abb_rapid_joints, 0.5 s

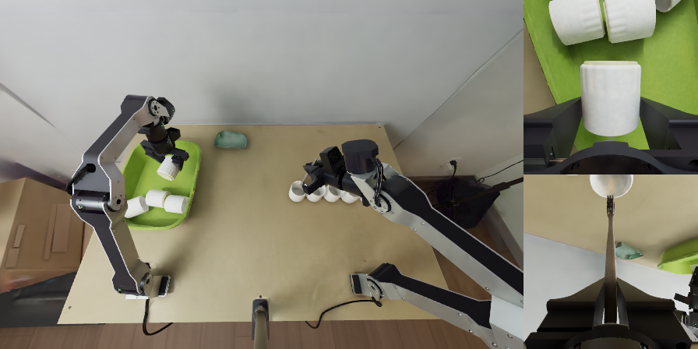R joints 32 73 59 -26 -5 -4, 316 -140 216, 61 47 -64, -61 80 0, 10. L joints -5 125 115 -90 -2 13, 380 319 111, -17 5 -98, 32 95 0, 61. Camera 40 3 702, 46 -1 -89, -1 -100 1
T_ROB_R: MoveAbsJ [32.1,73.2,59.4,-26.2,-5.1,-3.9], vmax, fine, tool0;
T_ROB_R: g_MoveTo 9.6;
T_ROB_L: MoveAbsJ [-4.7,125.2,114.9,-89.8,-2.3,13.0], vmax, fine, tool0;
T_ROB_L: g_MoveTo 61.4;

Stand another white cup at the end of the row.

T_ROB_R: g_MoveTo 0.0;
T_ROB_L: MoveAbsJ [-5.2,124.1,115.1,-90.1,-2.1,13.1], vmax, fine, tool0;
T_ROB_L: g_MoveTo 20.1;
